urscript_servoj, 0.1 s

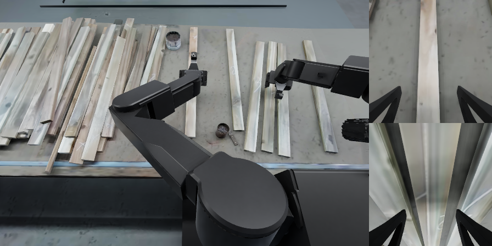R joints -73 20 101 -65 64 56 -37, 564 -163 44, 21 -6 -98, 24 97 -1, 68. L joints 60 -41 -84 86 82 42 -29, 577 247 94, 65 -3 -76, -4 -100 0, 80. Camera -3 277 752, 45 1 -89, 1 -100 -1
servoj([-1.2677, 0.3448, 1.7544, -1.1321, 1.1154, 0.9709, -0.6529]) # right
rq_move(82) # right
servoj([1.0542, -0.7091, -1.4611, 1.4925, 1.4346, 0.7414, -0.5144]) # left
rq_move(52) # left

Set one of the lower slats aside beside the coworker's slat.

servoj([-1.2614, 0.3354, 1.7581, -1.1045, 1.1179, 0.9519, -0.6537]) # right
rq_move(97) # right
rq_move(49) # left
